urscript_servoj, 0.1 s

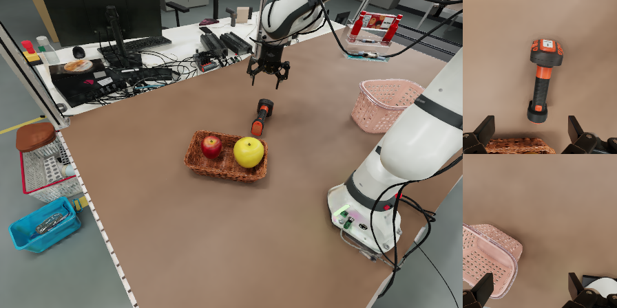R joints 15 -39 5 -140 19 98 14, 292 -339 398, -12 24 -96, -1 -97 -24, 88. L joints 7 -2 -13 -134 0 131 44, 497 482 204, -1 0 -100, -76 -65 1, 88. Camera 2 1096 671, 48 -46 -75, -63 -77 8
servoj([0.2556, -0.6798, 0.0922, -2.4374, 0.3233, 1.7187, 0.2444]) # right
rq_move(0) # right
servoj([0.1254, -0.0322, -0.2232, -2.3383, 0.0003, 2.2951, 0.7666]) # left
rq_move(0) # left

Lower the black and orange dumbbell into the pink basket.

servoj([0.2836, -0.7709, 0.1290, -2.5361, 0.3868, 1.7676, 0.2934]) # right
servoj([0.1190, -0.0009, -0.2290, -2.3895, 0.0142, 2.3893, 0.8162]) # left
